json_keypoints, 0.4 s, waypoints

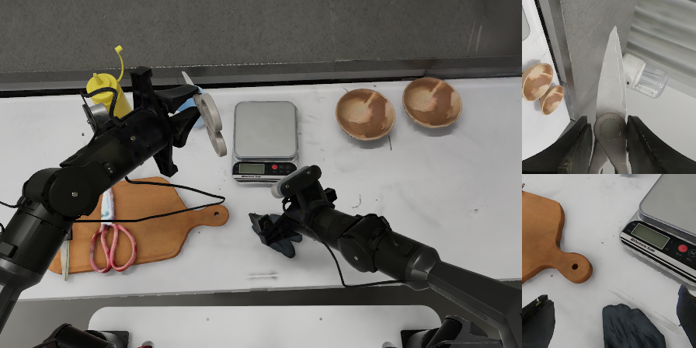R 248 -21 126, 47 56 -68, 60 -77 -22, 90. L 329 100 351, 76 -56 -35, 45 6 89, 25. Camera -3 -4 863, 39 1 -92, -1 -100 -1
{"right": {"points": [191.1, -88.2, 207.9, 215.0, 21.1, 138.1, 280.3, -63.5, 113.9]}, "left": {"points": [238.4, 166.8, 392.1, 339.3, 101.6, 370.4, 319.0, 98.8, 330.6]}}

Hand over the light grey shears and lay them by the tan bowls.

{"right": {"points": [268.8, -72.3, 291.7, 280.8, 50.8, 245.6, 317.9, -27.2, 177.8]}, "left": {"points": [238.5, 166.8, 392.2, 333.8, 100.9, 359.5, 324.7, 99.6, 341.7]}}
